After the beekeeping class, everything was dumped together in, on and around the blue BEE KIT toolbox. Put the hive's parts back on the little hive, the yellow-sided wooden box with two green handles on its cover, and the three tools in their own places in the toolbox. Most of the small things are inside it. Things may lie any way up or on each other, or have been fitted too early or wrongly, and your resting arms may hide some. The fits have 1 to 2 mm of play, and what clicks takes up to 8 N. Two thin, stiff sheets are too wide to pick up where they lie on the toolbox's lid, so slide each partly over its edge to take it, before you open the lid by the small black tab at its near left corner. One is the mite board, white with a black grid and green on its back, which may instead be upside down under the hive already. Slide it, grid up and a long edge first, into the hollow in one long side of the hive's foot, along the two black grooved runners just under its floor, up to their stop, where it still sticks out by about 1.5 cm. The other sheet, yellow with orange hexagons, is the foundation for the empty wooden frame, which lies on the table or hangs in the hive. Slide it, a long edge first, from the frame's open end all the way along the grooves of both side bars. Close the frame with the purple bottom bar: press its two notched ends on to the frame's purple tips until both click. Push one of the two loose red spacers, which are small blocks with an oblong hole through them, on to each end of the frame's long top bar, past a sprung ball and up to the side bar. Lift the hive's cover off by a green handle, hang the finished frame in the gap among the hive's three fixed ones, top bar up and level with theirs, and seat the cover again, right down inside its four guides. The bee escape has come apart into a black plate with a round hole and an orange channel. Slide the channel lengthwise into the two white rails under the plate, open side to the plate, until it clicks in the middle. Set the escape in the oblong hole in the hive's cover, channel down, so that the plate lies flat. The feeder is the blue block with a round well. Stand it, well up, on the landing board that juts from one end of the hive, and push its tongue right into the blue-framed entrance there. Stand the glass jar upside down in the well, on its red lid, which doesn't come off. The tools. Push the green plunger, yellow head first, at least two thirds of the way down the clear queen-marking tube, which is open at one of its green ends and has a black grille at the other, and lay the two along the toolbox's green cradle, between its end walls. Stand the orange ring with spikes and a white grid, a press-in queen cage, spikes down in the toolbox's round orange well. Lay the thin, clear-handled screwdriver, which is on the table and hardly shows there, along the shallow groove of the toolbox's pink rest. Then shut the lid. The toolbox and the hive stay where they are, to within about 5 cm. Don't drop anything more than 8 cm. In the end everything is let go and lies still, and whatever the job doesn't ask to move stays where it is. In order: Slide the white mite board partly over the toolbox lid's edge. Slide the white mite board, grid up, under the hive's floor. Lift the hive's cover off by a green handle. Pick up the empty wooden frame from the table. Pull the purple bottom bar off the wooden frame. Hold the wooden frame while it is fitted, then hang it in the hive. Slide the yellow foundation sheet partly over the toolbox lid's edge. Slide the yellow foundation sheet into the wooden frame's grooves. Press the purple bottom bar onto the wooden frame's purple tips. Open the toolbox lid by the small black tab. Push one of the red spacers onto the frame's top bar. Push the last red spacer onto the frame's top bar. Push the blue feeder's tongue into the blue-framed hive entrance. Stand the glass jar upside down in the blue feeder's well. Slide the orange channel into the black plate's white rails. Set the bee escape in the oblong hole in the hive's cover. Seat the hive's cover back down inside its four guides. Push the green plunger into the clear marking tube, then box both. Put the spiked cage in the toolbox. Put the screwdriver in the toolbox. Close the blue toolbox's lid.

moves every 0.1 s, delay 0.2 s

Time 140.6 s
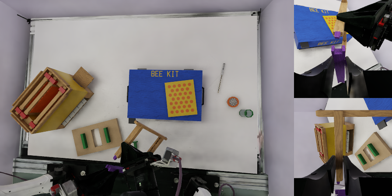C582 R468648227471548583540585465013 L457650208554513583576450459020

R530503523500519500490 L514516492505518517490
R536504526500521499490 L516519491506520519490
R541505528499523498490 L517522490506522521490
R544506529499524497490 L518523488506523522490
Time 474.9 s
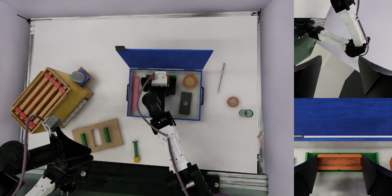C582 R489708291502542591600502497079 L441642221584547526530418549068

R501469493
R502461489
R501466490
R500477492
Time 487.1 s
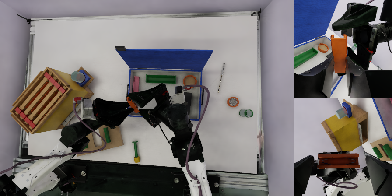C582 R472664261430544557515586452101 L467661258584483552539450422022

R508496493
R509496493
R509495494
R509495493
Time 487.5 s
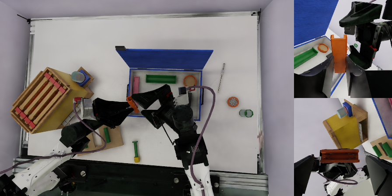C582 R475663260430543557514586452101 L467661258584483552539450422022

R507496494
R504496495
R501497495
R500497496
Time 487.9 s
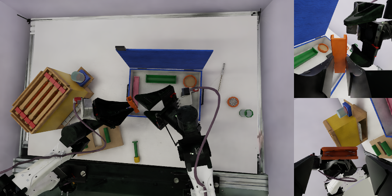C582 R477662259430543557514586452101 L467661258584483552539450422022

R500497497
R500497497
R500497497
R501497498
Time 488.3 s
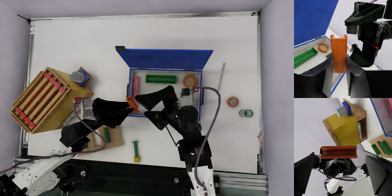C582 R478662259429543556515586452101 L467661258584483552539450422022

hold
hold
hold
hold
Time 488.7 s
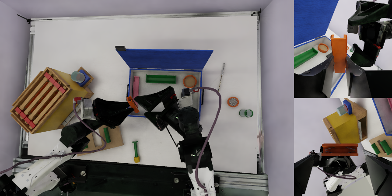C582 R478661258429542556515587453101 L467661258584483552539450422022

hold
R503505501500499497463
R506508501501498493463
R511514502502497488473
R515518504502496483500
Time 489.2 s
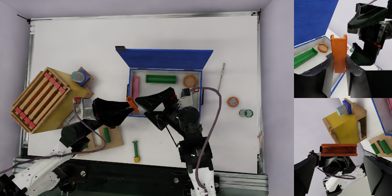C582 R478662258429543556516587453079 L467661258584483552539450422022

R519527505502495478500
R523534506501494475500
R526539505501494472500
R528540504501494471500
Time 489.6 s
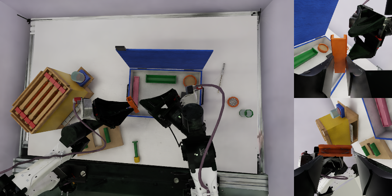C582 R481662258432548555527587458065 L467661258584483552538450422022

R528540503501493470500
R529539503501493470500
R530539504501493469500
R531539504502494469500
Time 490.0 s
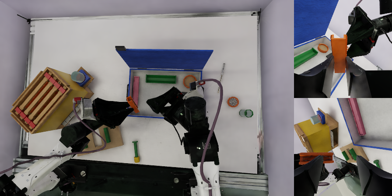C582 R489671259443563552552577464065 L467661258584483552538450422022

R532538504502494469500
R533537504502494469500
R532535505502494469500
R532534506502494469500
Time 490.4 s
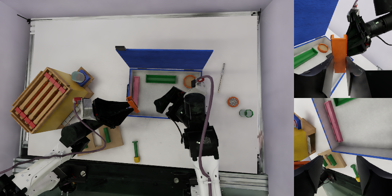C582 R496679260457575550573562470065 L467661258584483552538450422022

R533533506502494469500
R532534505502493469500
R531535504502493469500
R530537503501493469500
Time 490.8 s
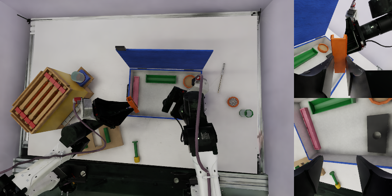C582 R505686261474582551588542477065 L467661258584483552538450422022

R528539503501494471500
R527538504501495473500
R520529504501497480500
R516527505501498484500
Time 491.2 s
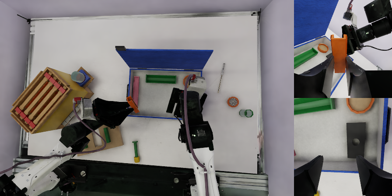C582 R512693261491585551597519485065 L467661258584483552538450422022

R512525505501499487500
R509524503500499490500
R507525502499500492500
R505522502500501494500
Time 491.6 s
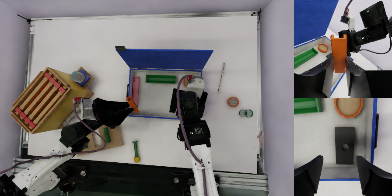C582 R516698262500585552599507488065 L467661258584483552538450422022

R504522502500501495500
R503523500499501495500
R503523500499501496500
R502520500499501496500
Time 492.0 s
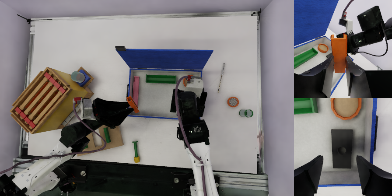C582 R517701263502585553599505489065 L467661258584483552538450422022

R502519500498501496500
R502518500498502496500
R502517499498502496500
R502515498498502496500
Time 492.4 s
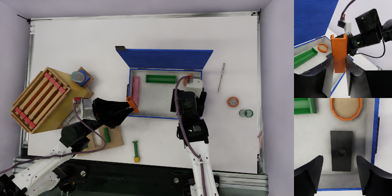C582 R517703263502585553599504490065 L467661258584483552538450422022

R502514498499501496500
R502514497498501496500
R503514497498502497500
R503513497498502497500
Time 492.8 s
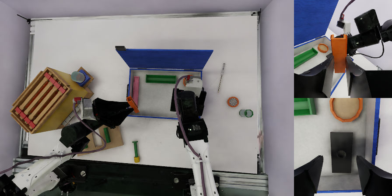C582 R517704264502585553599504490065 L467661258584483552539450422022

R502512497498502497500
R501508498
R501503500
hold
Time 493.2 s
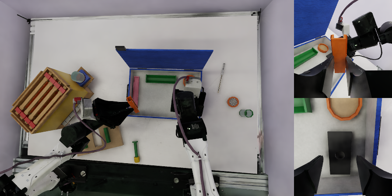C582 R518707263505586552599501489065 L467661258584483552539450422022

hold
hold
hold
hold
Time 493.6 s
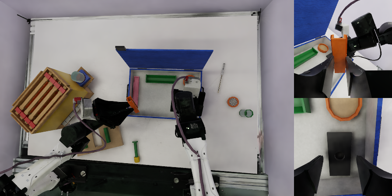C582 R518707263506585552599500489065 L467661258584483552539450422022

R500503499
R500505500
R499508500
R499509502
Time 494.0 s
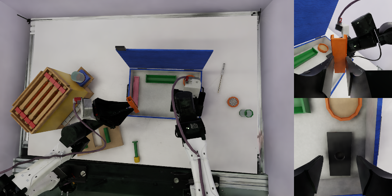C582 R518708263506585552599500488065 L467661258584483552539450422022

R499509502
R499506502
R499503502
R499500502
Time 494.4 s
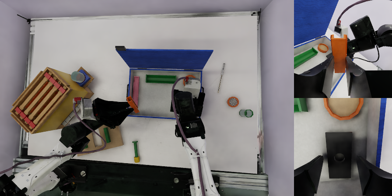C582 R518710262506586551599500488065 L467661258584483552539450422022

hold
hold
hold
R500501501500499500460
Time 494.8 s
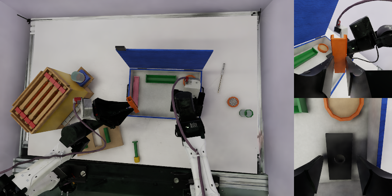C582 R518710263506585552599500488065 L467661258584483552539450422022

R500501500500499500460
R500501500500499500460
R500501500500499500460
R500501500500499500460
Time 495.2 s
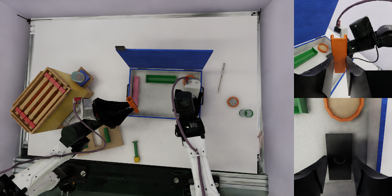C582 R518710263506585552599500488046 L467661258584483552539450422022

R500501500500499500460
R500497500
R499493500
R499486500
R499479499
R500467499
R500456500
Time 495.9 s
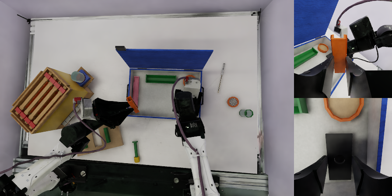C582 R518710263506585552599500488046 L467661258584483552539450422022

R499459502
R499468500
R500479497
R500484496
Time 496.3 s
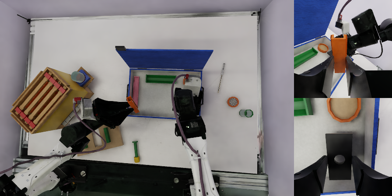C582 R517704264506586551599500488046 L467661258584483552539450422022

R500483499
R500483500
R499483502
R499486502
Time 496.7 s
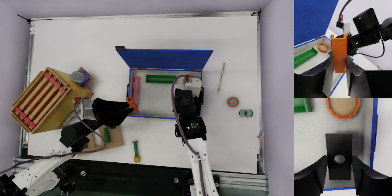C582 R518703262506587550599500488046 L467661258584483552539450422022

R499493501
hold
R500503499
R500503500
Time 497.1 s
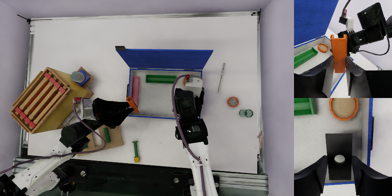C582 R517699263506585553599501488046 L467661258584483552539450422022

R500502500
R500502500
R500502501
R500502501
R500502500
R500502500
R500502500
R497498502500500502490
R494494503501501505490
R486486504503501510490
R480479505504502514490
R473469505506502519490
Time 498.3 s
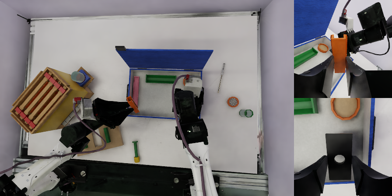C582 R517699263504585552599502489046 L467661258584483552539450422022

R468461505507503523490
R475466503506503519490
R471463502506502521490
R467464500506502523490
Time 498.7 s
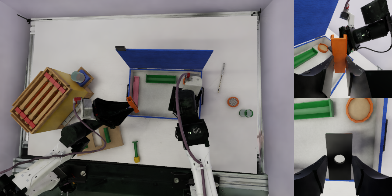C582 R511693265492582556598517489046 L467661258584483552539450422022

R462464499506501528490 L500499495497500498490
R458463499506500530490 L501498490495500497490
R455463499507498532490 L502497480490501494490
R454468498506497533490 L503495473487501492490
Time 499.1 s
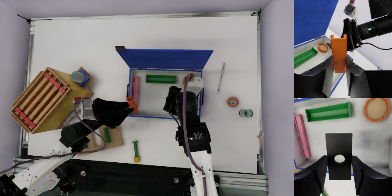C582 R505687265481579559594532487046 L467661258584483552538450422022

R454472494505495533490 L503495466482501490490
R455473490504494533490 L503496463478501489490
R457470487503492532490 L504498461475501488490
R458466484504491532490 L503499461473501488490
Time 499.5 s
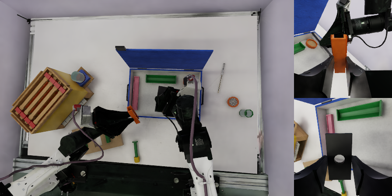C582 R493679265459566563580559490046 L468659248584482551532439427022

R468470488504493525490 L502503475478499491490
R470470484503491525490 L501505476477499492490
R470469481502490525490 L502505474476499491490
R476475482501491521490 L502508479480499494490
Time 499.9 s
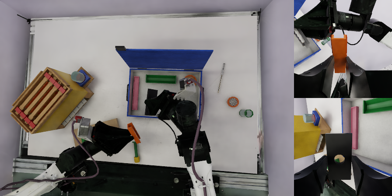C582 R484673262441553562564577495046 L469655234584483551520422441022

R476473477500489521490 L503504473479500492490
R476470473500487523490 L502503473478499491490
R480475476501488519490 L501507480481498494490
R480475470500486520490 L503505473480499493490
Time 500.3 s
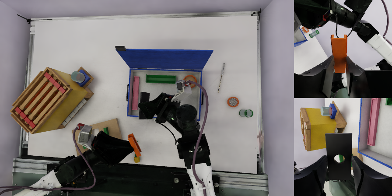C582 R478668259429541557549587498046 L470654225584485553512411456021

R480472466499484521490 L502504475478498492490
R484477470500486517490 L501507481481498495490
R485476464499484518490 L502506477481499494490
R487475462499483517490 L500507483481498495490
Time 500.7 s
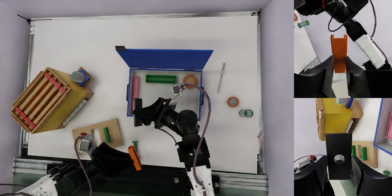C582 R474663253418529549534594500046 L471652214584487553502404472021

R489480465499484515490 L501509486484498496490
R491481465498484513490 L500510490487499498490
R493483468499485511490 L499510500490497499490
R494487468498486510490 L499510501492497500490
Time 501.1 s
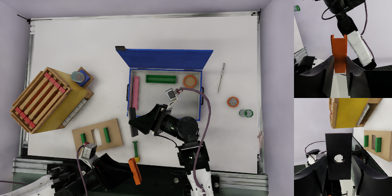C582 R470658245410518539520598501046 L472651206584488553494401487021

R495489470499487509490 L500509499493499500490
R496490473499488508490 L500509498494500501490
R497492479500491506490 L500509500496500502490
R497494484500493504490 L500509503497499503490
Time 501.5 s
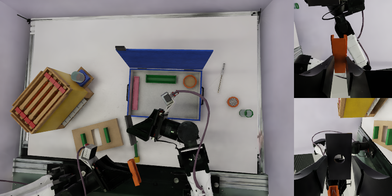C582 R469655239405511529512599501046 L471651206583490555491401494021

R498497488500495503490 L500510506498500503490
R498499490500496502490 L499510509498500503490
R498500491500497502490 L498509510499500503490
R498500492 L499509509499500503490
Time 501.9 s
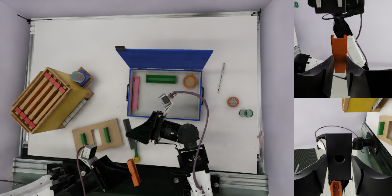C582 R469653236403508525508600502046 L470651206582490556490401497021

R499500493 L501510504499501503490
R500499495 L502510501499502504490
R500499498 L502510501499502504490
L502510501500502504490
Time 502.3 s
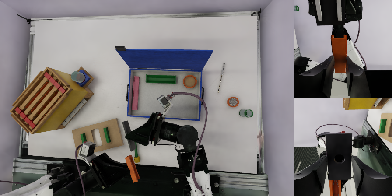C582 R468653235403507523507600501046 L469651208581490557490401497021

L502509501500502503490
L503509500500502503490
L503509500500501503490
L503507500
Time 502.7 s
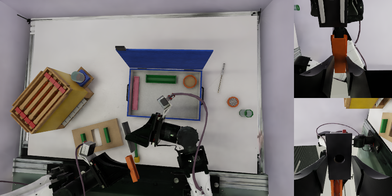C582 R468653234403506522506600502046 L469651208582491556490400497021

L502507501
L502505501
L501503501
hold
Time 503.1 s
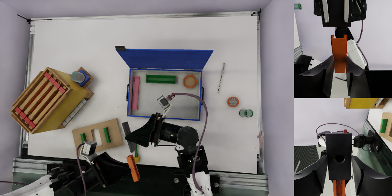C582 R468653234403506522506600502046 L470653208583492556492400498021

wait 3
L499499502
L499499504
L499499507
L499499507
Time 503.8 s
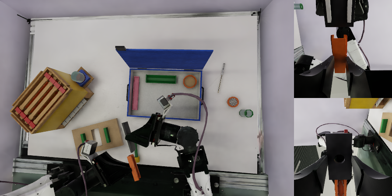C582 R468653234403506522506600502046 L470654209583493556493400498022

L500499506
L501498505
L502497505
L502496505
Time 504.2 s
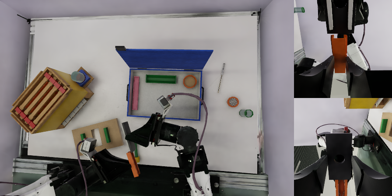C582 R468653234403506522506600502046 L469654211582493557494400498022

L502494502
L502491500501501497490
L502490499501501497490
L502490499501501497490
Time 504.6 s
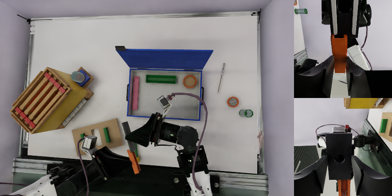C582 R468653234403506522506600502046 L469656213582495557495400498022

L502490499501501497490
L502489499501501497490
L501489499501501497490
L501489500501500497490
L501490500501500497490
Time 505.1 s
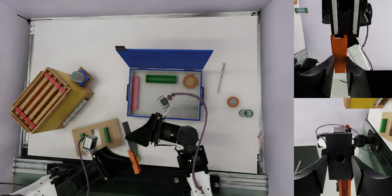C582 R468653234403506522507600502046 L470656213583495556496400498022

L500492500
L500495500
hold
hold
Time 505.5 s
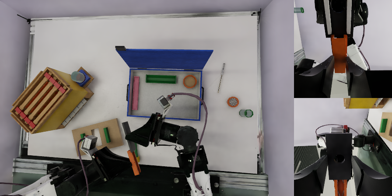C582 R468653234403506522507600502046 L470654213583493556493400497022

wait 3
L500501501
L500501502499501500490
L500502503
L499501504
L499501504
L499501504
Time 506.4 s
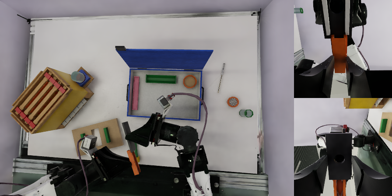C582 R468653234403506522507600502046 L470653213582492556493400497022

L499501504
L499501503
L500501503
L500501502
